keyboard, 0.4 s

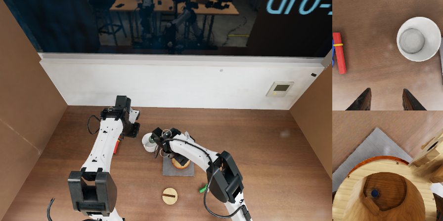R 88 793 406, 38 88 29, 63 -1 -78, 85. L -160 674 451, 7 94 34, 98 0 -20, 30. Camera 889, 1 75 66, 100 -1 0

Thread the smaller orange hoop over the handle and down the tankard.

R> r1 z8
